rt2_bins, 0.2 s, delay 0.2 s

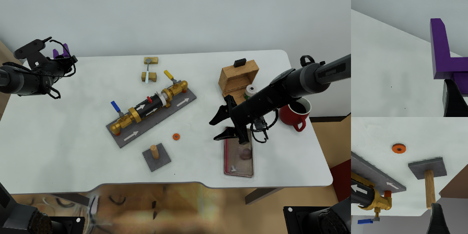R 260 -108 151, -9 66 -74, -99 -14 0, 45. L 508 380 195, 84 11 -53, 29 -92 26, 26. Camera -10 0 728, 48 2 -87, -3 -100 -3

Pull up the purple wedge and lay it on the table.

0 128 128 128 128 128 128 139 106 116 93 137 137 83 255
